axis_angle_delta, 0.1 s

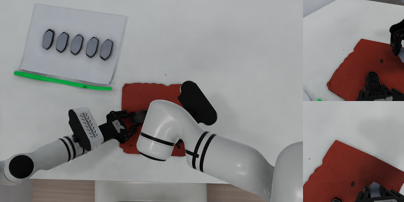R 272 -138 50, 0 0 -100, -81 -59 0, 24. L 297 -19 21, 35 -58 -74, -86 -51 0, 29. Camera 282 -191 843, 9 14 -99, 3 -99 -14

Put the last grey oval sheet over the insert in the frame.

right position: 1.5 1.9 0.6; rotation: -0.09 0.09 -0.99 1.6; gripper: 1.9
left position: 0.0 0.0 0.0; rotation: -0.04 -0.18 0.98 0.1; gripper: 1.9
